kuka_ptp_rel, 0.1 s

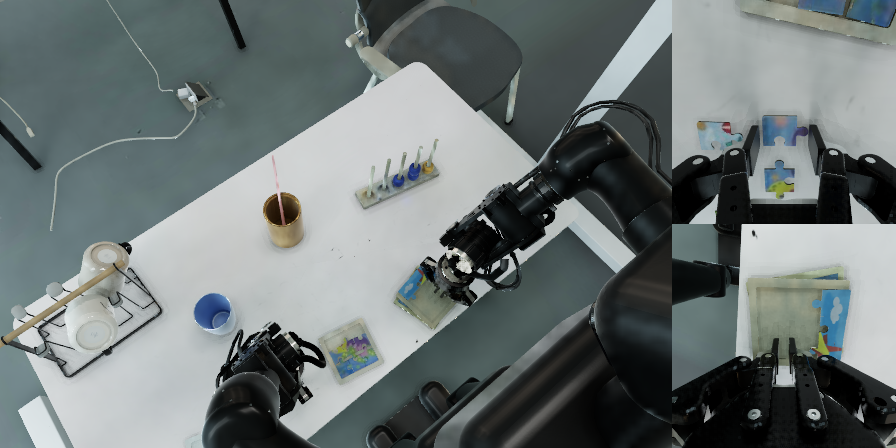R joints 75 -12 -27 87 52 -45 -17, 258 -130 45, 0 -1 -100, 99 17 0, 13. L joints -78 16 46 -72 -65 22 17, 315 236 13, 1 0 -100, -100 0 -1, 45. Camera 157 236 1108, 32 -24 -92, -60 -80 0

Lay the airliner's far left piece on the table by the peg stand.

R: PTP_REL {A1 0.14, A2 0.15, A3 -0.30, A4 -0.10, A5 0.29, A6 0.27, A7 0.16}
R: GRIP(14.0)
L: GRIP(46.1)
